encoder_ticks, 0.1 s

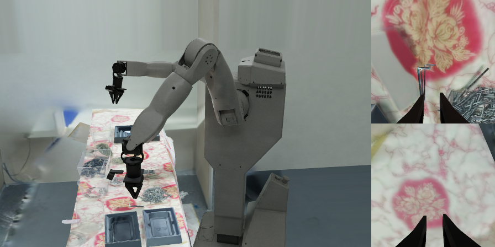R joints -96 -43 90 68 -13 -33 83, 752 -253 127, 12 19 -97, 98 -15 9, 18. L joints -10 144 -47 -106 120 36 26, 317 661 46, 1 -3 -100, 15 -99 3, 17. Torso joints -518. Base. Head 22 56. Camera -178 2013 866, 20 -92 -34, -98 -21 0
960,1553,3073,2826,1903,1672,2994,18,1929,3689,1513,839,3414,2452,2340,17,-518,0,0,2048,2296,2688

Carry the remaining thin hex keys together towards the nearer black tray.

960,1553,3073,2826,1903,1672,2994,18,1925,3681,1512,846,3411,2448,2340,19,-518,0,0,2048,2296,2690
